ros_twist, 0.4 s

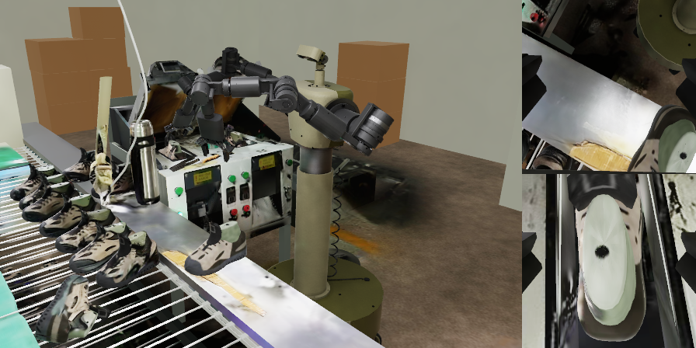R 471 -712 247, 18 -62 -76, -98 -21 -6, 77. L 443 35 350, -21 -36 -91, -71 69 -11, 76. Camera 863 1675 897, -32 -88 -34, -94 34 0

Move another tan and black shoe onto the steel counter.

right_twist: {linear: {x: 0.001, y: 0.000, z: -0.001}, angular: {x: -0.01, y: 0.00, z: -0.01}}
right_gripper: {position: 0.077}
left_twist: {linear: {x: 0.049, y: 0.004, z: -0.053}, angular: {x: 0.04, y: -0.11, z: 0.08}}
left_gripper: {position: 0.077}
